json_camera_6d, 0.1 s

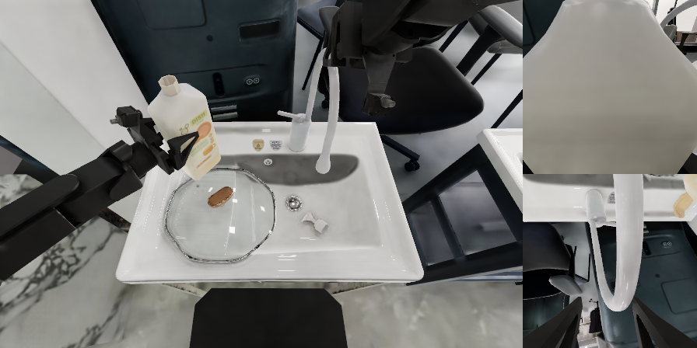R 132 -188 383, -20 -8 98, -98 2 -19, 49. L -161 -98 489, 64 -63 45, 77 54 -33, 60. Base. Camera 568, 0 -51 -86
{"right": {"position": [0.132, -0.188, 0.383], "rotation": [0.004, 0.997, 0.080, -0.981, 0.020, -0.194], "gripper": 0.049}, "left": {"position": [-0.161, -0.098, 0.489], "rotation": [0.038, -0.560, -0.828, 0.771, 0.543, -0.332], "gripper": 0.060}, "base": [0.000, 0.000, 0.000]}

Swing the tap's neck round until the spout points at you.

{"right": {"position": [0.140, -0.180, 0.369], "rotation": [-0.014, 0.998, 0.055, -0.982, -0.004, -0.187], "gripper": 0.050}, "left": {"position": [-0.150, -0.111, 0.502], "rotation": [0.054, -0.563, -0.825, 0.755, 0.563, -0.335], "gripper": 0.019}, "base": [0.000, 0.000, 0.000]}
